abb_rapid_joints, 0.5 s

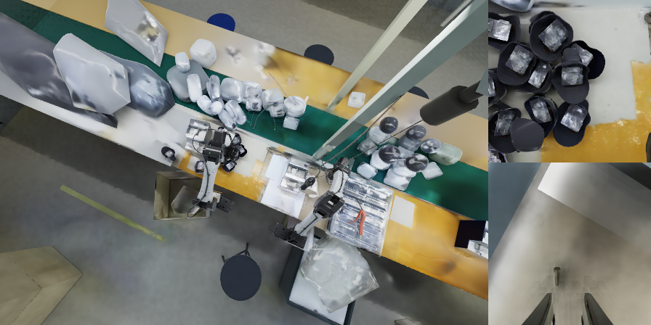R joints -10 133 109 -63 7 48, 451 -360 25, 4 -13 -99, -85 -52 4, 20. L joints 13 77 98 -84 7 11, 278 301 301, 46 -2 -89, 0 -100 2, 98. Camera -29 76 1343, 25 10 -96, 42 -91 2
T_ROB_R: MoveAbsJ [-9.9,132.9,109.0,-62.8,6.8,48.3], vmax, fine, tool0;
T_ROB_R: g_MoveTo 19.6;
T_ROB_L: MoveAbsJ [12.7,77.2,97.7,-83.5,7.0,10.8], vmax, fine, tool0;
T_ROB_L: g_MoveTo 98.2;

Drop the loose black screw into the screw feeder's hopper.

T_ROB_R: MoveAbsJ [-10.1,133.8,106.7,-58.0,6.6,47.7], vmax, fine, tool0;
T_ROB_R: g_MoveTo 18.5;
